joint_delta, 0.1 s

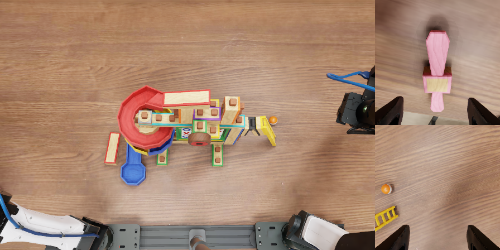R joints -21 78 74 -69 -1 -3, 270 -355 220, 28 -9 -95, -32 -95 0, 49. L joints 66 112 75 -63 -11 49, 95 546 59, -24 -8 -97, 29 -96 1, 55. Camera 26 42 910, 31 -2 -95, -1 -100 2

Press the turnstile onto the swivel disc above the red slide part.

R500500500500500500499 L509512473535499508501
